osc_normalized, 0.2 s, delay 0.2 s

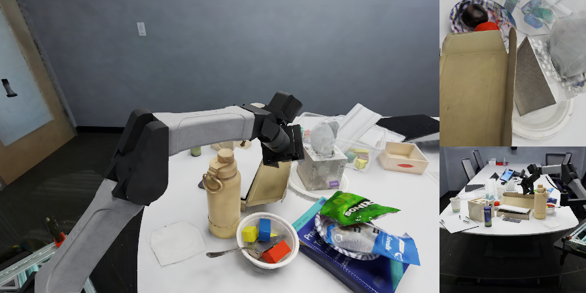R 619 -97 158, 74 8 -66, 41 -84 35, 62. Camera 112 -329 549, 59 61 -53, 70 -71 -3

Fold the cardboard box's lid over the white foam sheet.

[0.008, 0.002, -0.035, 0.013, -0.001, -0.007, -0.45]
